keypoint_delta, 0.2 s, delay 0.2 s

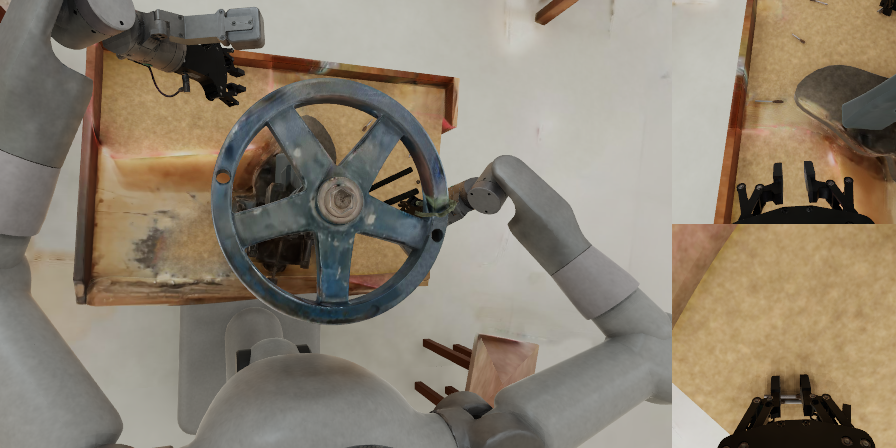R 403 855 46, -20 96 -19, -70 0 72, 18. L 20 693 266, 65 75 7, 10 0 -99, 20. Camera 868, 27 96 4, 96 -27 0

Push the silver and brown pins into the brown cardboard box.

R516500517513501501503502504 L500500500500500495499500504
